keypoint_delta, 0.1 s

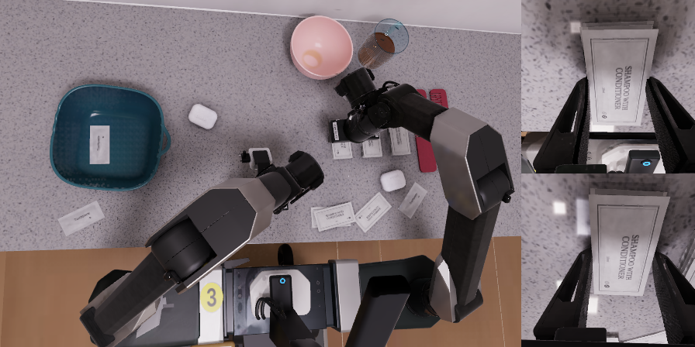R 348 837 211, 0 100 -1, 99 0 12, 46. L 141 832 56, 1 100 0, 100 -1 8, 46. Camera 857, 18 97 14, 98 -18 0

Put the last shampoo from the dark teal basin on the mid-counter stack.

R499497500488500500514500502 L500498500514500502488500499
